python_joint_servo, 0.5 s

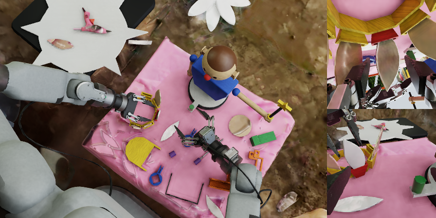R joints -49 74 -5 67 10 12 -51, 428 122 93, 19 94 -27, 98 -20 0, 100. L joints 11 -17 78 -95 148 17 -8, 366 225 75, 40 -67 -63, 91 34 22, 46. Camera 158 -1 1275, 20 16 -97, 64 -77 0
right.servo_j([-0.851, 1.284, -0.085, 1.172, 0.179, 0.203, -0.893])
right.gripper.move(0.100)
left.servo_j([0.184, -0.288, 1.358, -1.667, 2.575, 0.295, -0.147])
left.gripper.move(0.046)

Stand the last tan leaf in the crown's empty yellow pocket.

right.servo_j([-0.862, 1.268, -0.076, 1.232, 0.184, 0.163, -0.891])
left.servo_j([0.165, -0.198, 1.353, -1.699, 2.568, 0.330, -0.184])
left.gripper.move(0.061)
